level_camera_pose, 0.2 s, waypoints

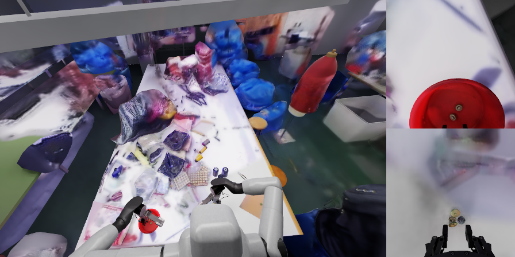R 131 1202 386, 1 100 1, -54 0 84, 29. L -356 1187 270, 0 100 -1, -37 -1 -93, 26. Camera 1247, -2 72 70, 100 3 0
R533801346501600501446500584029 L411797318500600499463499407026

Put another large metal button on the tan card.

R532801346500600500444500583030 L411793318500600500462499407027
